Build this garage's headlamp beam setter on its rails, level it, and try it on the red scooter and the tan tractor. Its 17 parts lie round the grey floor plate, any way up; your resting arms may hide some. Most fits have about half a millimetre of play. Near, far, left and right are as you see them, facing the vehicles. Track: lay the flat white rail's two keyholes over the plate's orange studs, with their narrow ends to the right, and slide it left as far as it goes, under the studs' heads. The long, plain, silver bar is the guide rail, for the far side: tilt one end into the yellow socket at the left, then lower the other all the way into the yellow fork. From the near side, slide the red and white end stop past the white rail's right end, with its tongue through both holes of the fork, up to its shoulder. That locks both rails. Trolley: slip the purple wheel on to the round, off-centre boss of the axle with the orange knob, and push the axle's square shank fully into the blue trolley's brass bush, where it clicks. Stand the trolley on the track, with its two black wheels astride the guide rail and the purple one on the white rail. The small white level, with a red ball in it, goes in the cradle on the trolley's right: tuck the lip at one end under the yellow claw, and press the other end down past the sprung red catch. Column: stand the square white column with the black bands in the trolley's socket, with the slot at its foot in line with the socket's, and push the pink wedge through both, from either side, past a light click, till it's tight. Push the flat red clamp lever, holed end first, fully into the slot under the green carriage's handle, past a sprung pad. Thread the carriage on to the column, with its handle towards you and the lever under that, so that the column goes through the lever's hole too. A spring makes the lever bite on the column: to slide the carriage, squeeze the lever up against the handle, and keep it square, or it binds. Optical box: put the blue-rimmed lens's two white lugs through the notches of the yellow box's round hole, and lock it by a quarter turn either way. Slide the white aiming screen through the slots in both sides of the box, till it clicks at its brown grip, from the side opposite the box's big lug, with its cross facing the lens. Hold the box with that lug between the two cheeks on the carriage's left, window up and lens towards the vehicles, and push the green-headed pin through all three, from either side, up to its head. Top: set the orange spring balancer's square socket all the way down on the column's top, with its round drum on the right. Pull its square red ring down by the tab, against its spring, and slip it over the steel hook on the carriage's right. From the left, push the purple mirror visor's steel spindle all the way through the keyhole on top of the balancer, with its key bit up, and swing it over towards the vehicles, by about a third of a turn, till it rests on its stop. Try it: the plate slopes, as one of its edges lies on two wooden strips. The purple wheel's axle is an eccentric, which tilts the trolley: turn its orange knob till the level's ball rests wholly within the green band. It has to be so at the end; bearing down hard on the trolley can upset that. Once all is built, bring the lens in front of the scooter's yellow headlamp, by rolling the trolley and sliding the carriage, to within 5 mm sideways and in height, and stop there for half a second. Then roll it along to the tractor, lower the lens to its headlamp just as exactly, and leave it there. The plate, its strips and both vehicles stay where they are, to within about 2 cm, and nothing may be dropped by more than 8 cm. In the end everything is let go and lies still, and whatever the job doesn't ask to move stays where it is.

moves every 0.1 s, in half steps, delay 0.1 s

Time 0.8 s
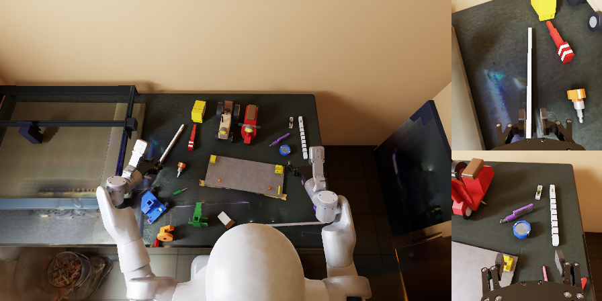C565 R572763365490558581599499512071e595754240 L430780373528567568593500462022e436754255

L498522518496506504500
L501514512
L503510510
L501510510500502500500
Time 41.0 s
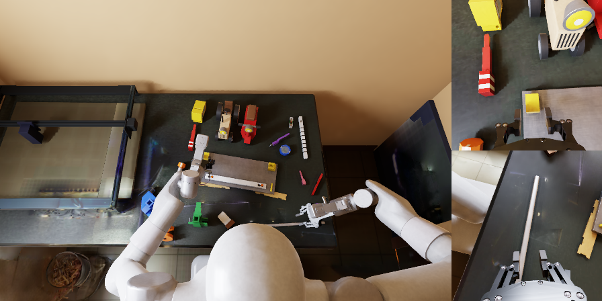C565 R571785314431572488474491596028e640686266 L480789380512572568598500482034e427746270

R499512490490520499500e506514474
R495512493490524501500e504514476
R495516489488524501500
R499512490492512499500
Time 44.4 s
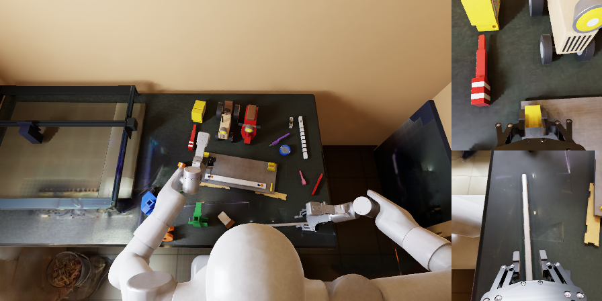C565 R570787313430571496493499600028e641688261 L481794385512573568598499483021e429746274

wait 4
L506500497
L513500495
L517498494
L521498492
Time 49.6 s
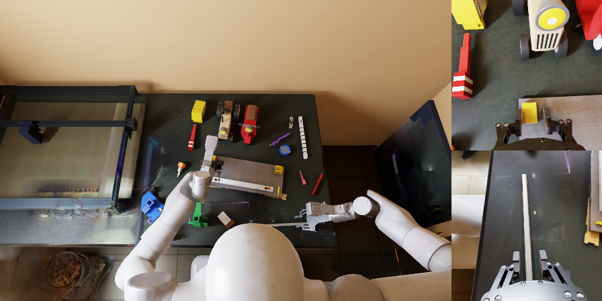C565 R570787313430571496493499600028e641688261 L488790378512572568599499484031e434749271

L493494489
L494506499
L494504499
L494504499
L494504499
L494504499
L494504499
L494504499
L496504500
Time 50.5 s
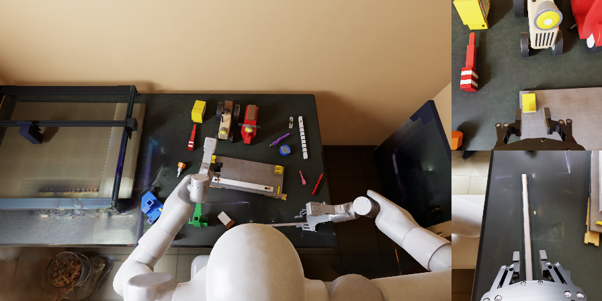C565 R570787313430571496493499600028e641688261 L488787376512572568599499484031e432750268

hold
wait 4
R486514499
R476526496498502500500
R475528492
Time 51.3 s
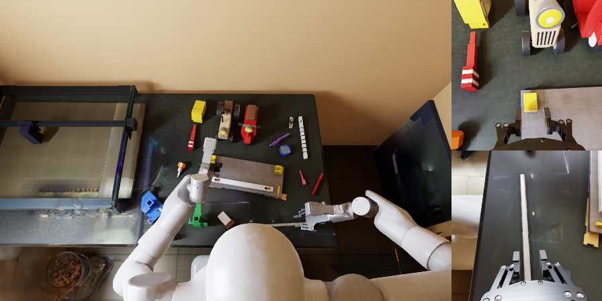C565 R568789313430571497494499600028e641688262 L487787376511572568599500484031e432750268

R479522492
R482518494
R486514497
R488512497
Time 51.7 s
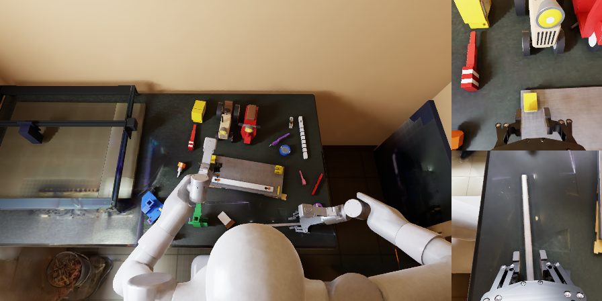C565 R564793312430571496494500600028e640689266 L487787376511572568599500484031e432750268

R490510499e498512502
R490510497e500512502
R490510497
R492508497
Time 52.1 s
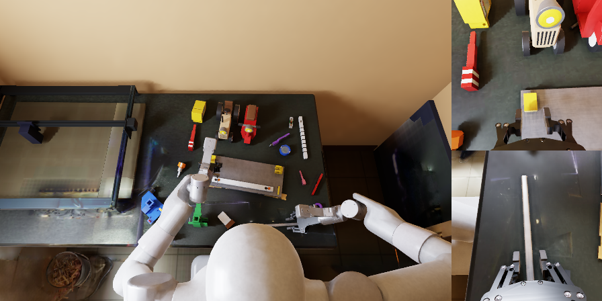C565 R562795312430571496494500600028e640691267 L487787376511572568599500484031e432750268

R496506500
R498504500500500500473
R500504500500500500473
R500502498500500500484
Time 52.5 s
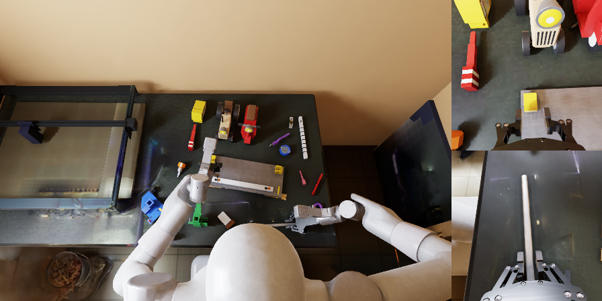C565 R562796312430571496494500600013e639691268 L487787376511572568599500484031e432750268

R500502498500500500491
R500502498500500500491
R500502498500500500491
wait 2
R500466498
R500430498
R499442508
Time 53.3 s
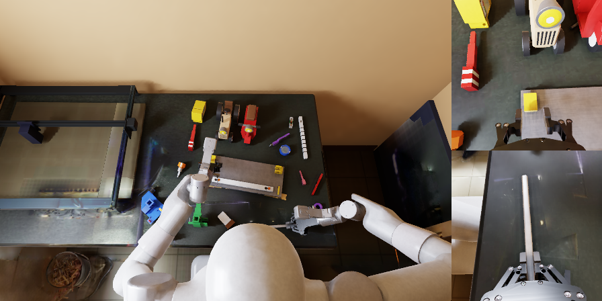C565 R562793310430572494494502600010e640691267 L487787376511572568599500484031e432750268

R499474514
R499494506
R499494506
R499494506
R498496504
R498496504
R500496504
R500496504
R498496504
R498496504
R500496504
R498496504
R498496504
R500496504
R483494529500504500491 L486488495506504499500
R469492555500506498491 L473476491512506497500
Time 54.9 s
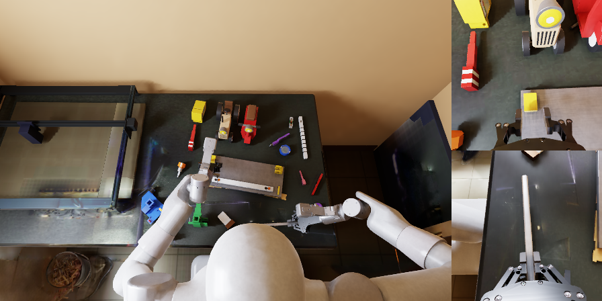C565 R561789312430571496495501600010e641689264 L487787375512572568599499483031e431749268

R459490568502504498491 L463470488514506497500
R474492546 L477478492508504499500
R474492546500502498491 L474486500508504501500
R468490557500506498491 L471486507510504499500
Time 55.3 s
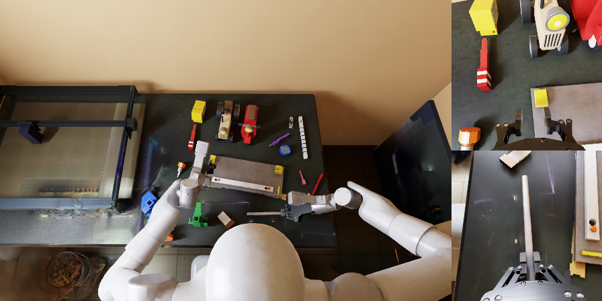C565 R556788322431572498499502600010e638690272 L482783374516567573598499479031e423746263

R459486568502504498491 L459488508510504499500
R474490544 L475492506506502499500
R474490546502502498491 L480492504506502499500
R468488557 L482490504508504499500
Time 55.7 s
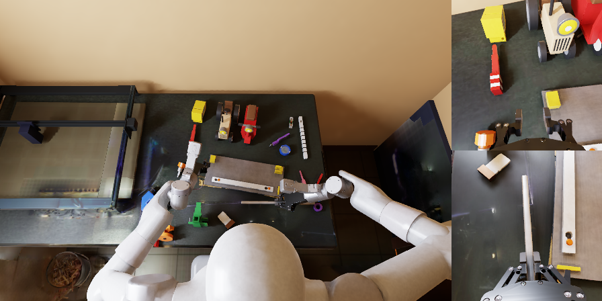C565 R550786332432573500502502600010e634690280 L476781375519562576597499477031e417743261

R459484568500504498492e472516546 L471490505508504499500
R472490546e481514526 L484492504
R472494540 L492496503
R469496551498504500492
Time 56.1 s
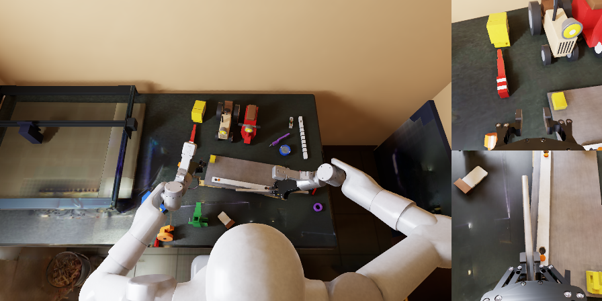C565 R545784343433574502504502600010e630692287 L472780376521559578597499475031e413740259

R458488566
R470492541502502500492
R472494542502502498492
R467496553500506498491
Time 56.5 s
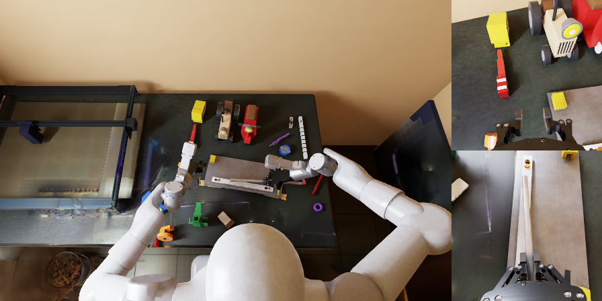C565 R539784353434575504507502600010e624694295 L472780376521559578597499475031e413740259

R456494566500504498491
R470496541
R470502537500504500492e470518523
R470506541498506500492e466522525
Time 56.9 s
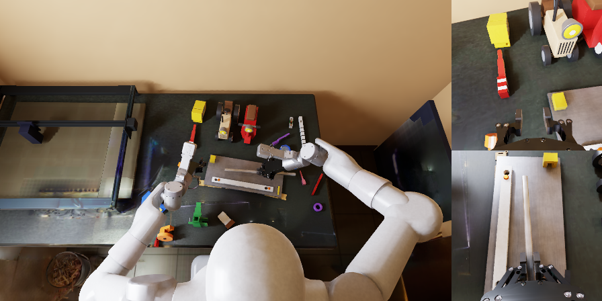C565 R533783363435576506510501599010e617695301 L472780376521559578597499475031e413740259

R466508541498504498492
R471508531
R478502522500502500491
R483508514
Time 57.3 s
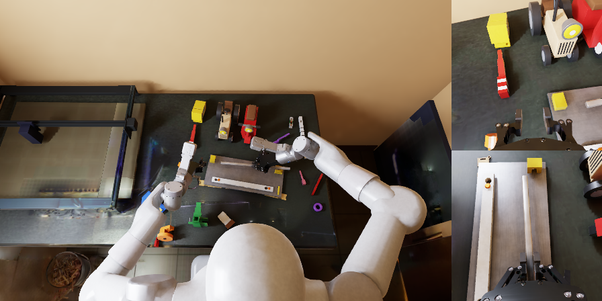C565 R529785370437577507513502599010e611698306 L472780376521559578597499475031e413740259

R485512511500504500491
R487512509
R489508507
R489508507500502500492
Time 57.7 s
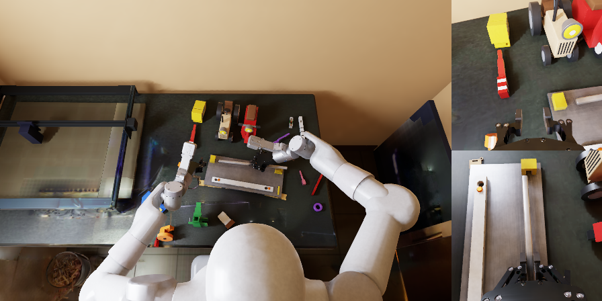C565 R527787373437578508515502599010e608699307 L472780376521559578597499475031e413740259

R487506505
R489506505500502500492
R491506507
R494504503
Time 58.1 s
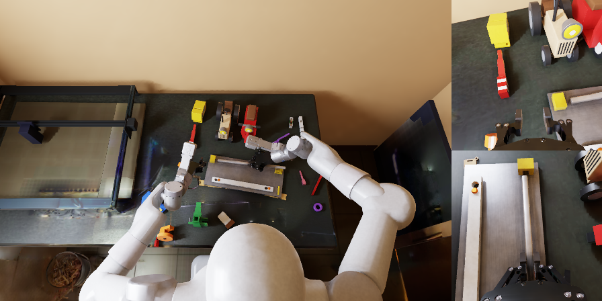C565 R525789374438578509516502599010e606700308 L472780376521559578597499475031e413740259

R494500501
R496498502
R496496502
R496496502
R496496502
R496496502
R498496502
R496496500
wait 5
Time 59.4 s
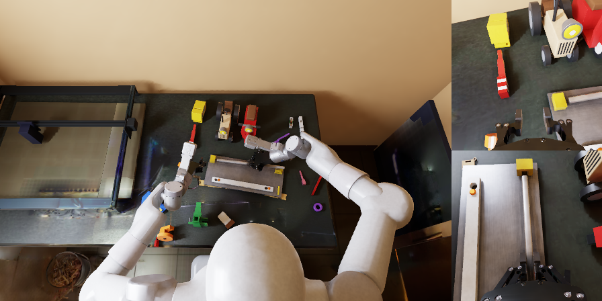C565 R525790374438578509517502599010e605701308 L472780376521559578597499475031e413740259

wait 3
R500498500498502500492
R496504502
R494510501
R488508503
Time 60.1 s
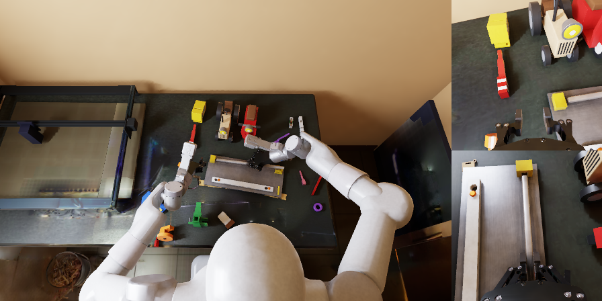C565 R524790374438578509517503598010e605701308 L472780376521559578597499475031e413740259

R486504503
R484502502
R484502502
R490508501502500504492
